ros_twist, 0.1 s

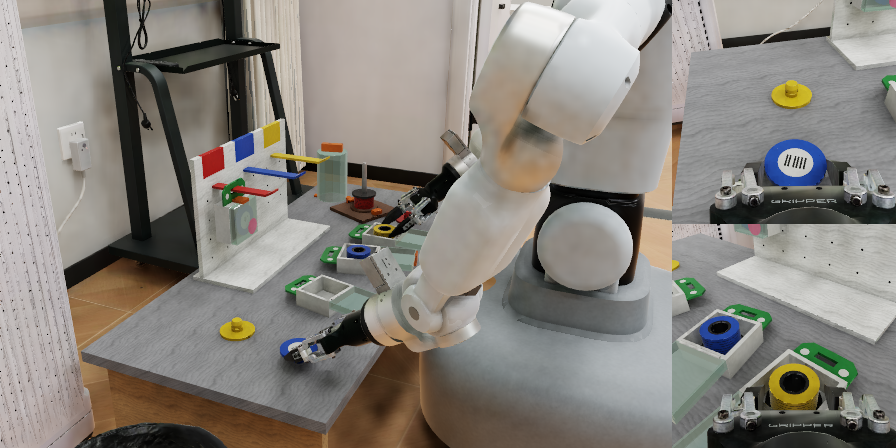R 406 -122 302, 64 50 -58, 61 -79 0, 57. L 382 362 291, 79 -21 -57, -26 -96 0, 59. Camera -23 1165 877, 36 -85 -38, -92 -39 0

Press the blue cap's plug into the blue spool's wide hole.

right_twist: {linear: {x: -0.004, y: -0.008, z: 0.009}, angular: {x: 0.00, y: 0.00, z: 0.00}}
right_gripper: {position: 0.064}
left_twist: {linear: {x: 0.000, y: 0.000, z: 0.000}, angular: {x: 0.00, y: 0.00, z: 0.00}}
left_gripper: {position: 0.046}
